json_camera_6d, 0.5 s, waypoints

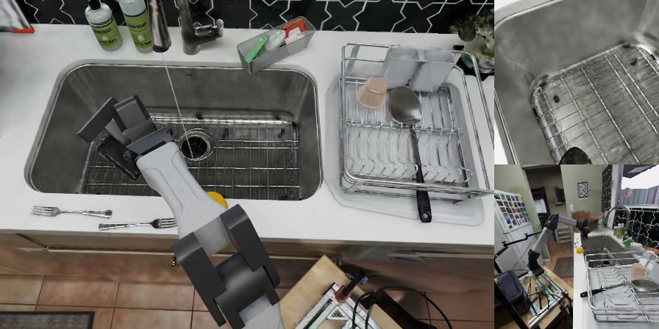R -259 2 783, -63 3 77, 47 -78 42, 28. Camera 1001, 0 -45 -89
{"arm": {"position": [-0.259, 0.002, 0.783], "rotation": [-0.614, -0.628, -0.478, 0.469, -0.778, 0.418], "gripper": 0.028}}

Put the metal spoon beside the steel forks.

{"arm": {"position": [-0.286, 0.045, 0.752], "rotation": [-0.689, -0.445, -0.572, 0.183, -0.870, 0.457], "gripper": 0.023}}
